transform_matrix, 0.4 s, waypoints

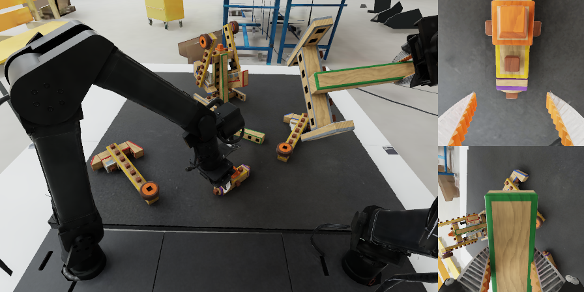R 205 -323 386, 71 0 -70, -69 -17 -70, 31. L 222 19 63, 17 -16 -97, -72 -70 -1, 63. Camera -218 11 557, 77 0 -64, 1 -100 1
right matrix: 0.119 -0.691 0.713 0.205 -0.986 -0.165 0.004 -0.323 0.115 -0.704 -0.701 0.386; gripper: 0.031
left matrix: 0.677 -0.717 0.168 0.222 -0.698 -0.697 -0.164 0.019 0.235 -0.006 -0.972 0.063; gripper: 0.063

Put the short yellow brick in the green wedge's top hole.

right matrix: 0.099 -0.677 0.730 0.209 -0.987 -0.161 -0.015 -0.326 0.128 -0.719 -0.684 0.391; gripper: 0.019
left matrix: 0.668 -0.723 0.176 0.231 -0.697 -0.691 -0.190 0.010 0.259 0.004 -0.966 0.063
